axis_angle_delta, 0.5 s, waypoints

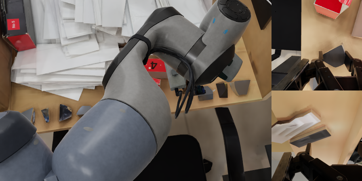R 353 -506 403, 51 -1 -86, -1 100 -2, 87. L 278 -154 36, -7 19 -98, 100 5 -6, 43. Camera 6 -11 861, 32 0 -95, -13 -99 -5

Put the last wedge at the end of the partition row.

right gripper: 8.7
left position: -1.2 0.0 1.2; rotation: -0.18 0.52 -0.84 27.2; gripper: 0.2
